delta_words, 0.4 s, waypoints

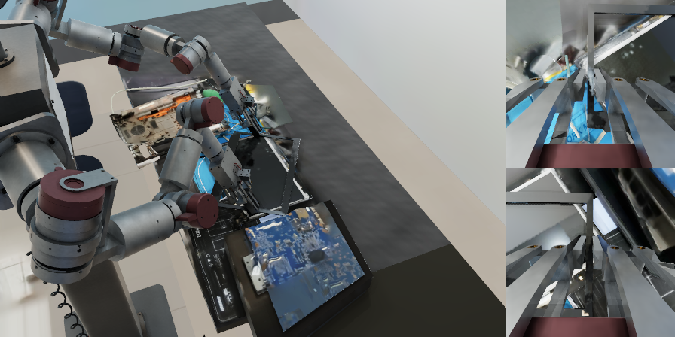R -1 1014 872, 47 88 -9, -18 -1 -98, 11. L 11 1017 1209, 48 87 -10, -18 -1 -98, 14. Camera 1054, 0 70 71, 100 0 0

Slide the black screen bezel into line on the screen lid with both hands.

R right 2 near 1 open 16 L right 0 tipaway 0 close 11
